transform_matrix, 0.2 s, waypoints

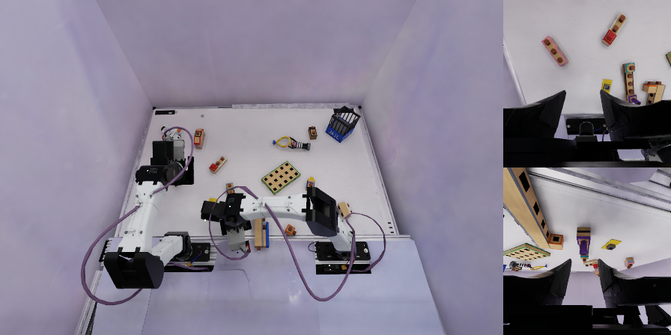R 140 114 86, 24 6 -97, -21 98 1, 56. L 242 307 170, 56 0 -83, 0 -100 0, 70. Camera -178 27 953, 51 1 -86, 0 -100 -2
right matrix: -0.948 -0.211 0.237 0.140 -0.203 0.977 0.059 0.114 -0.244 0.008 -0.970 0.086; gripper: 0.056
left matrix: 0.826 -0.003 0.563 0.242 -0.003 -1.000 -0.002 0.307 0.563 0.000 -0.826 0.170; gripper: 0.070

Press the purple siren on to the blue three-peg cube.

right matrix: -0.950 -0.194 0.246 0.144 -0.193 0.981 0.029 0.112 -0.247 -0.020 -0.969 0.057
